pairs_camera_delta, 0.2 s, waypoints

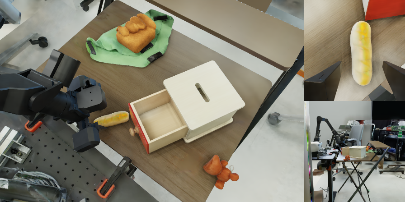R -137 47 621, 47 28 84, 26 86 -43, 56. Camera 610, 0 -45 -90

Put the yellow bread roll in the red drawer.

position x=+4 y=+6 z=+13 rotation rx=-0.3 ry=-0.4 rz=-0.5 grip=-43
